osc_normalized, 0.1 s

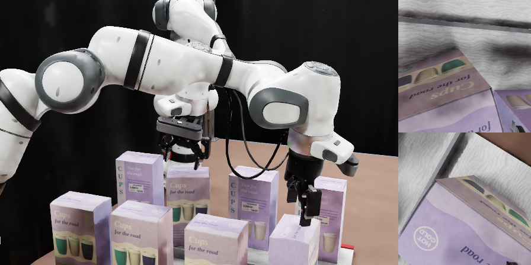R 550 -111 271, -10 15 -98, 52 -84 -18, 81. L 179 77 269, -20 8 -98, -97 -12 19, 81. Camera 725 -1132 771, -36 89 -29, 93 38 0

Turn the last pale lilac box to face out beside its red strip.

[0.010, 0.006, -0.007, -0.003, 0.006, 0.016, -1.00, 0.003, -0.001, -0.001, -0.007, 0.007, -0.030, -0.98]
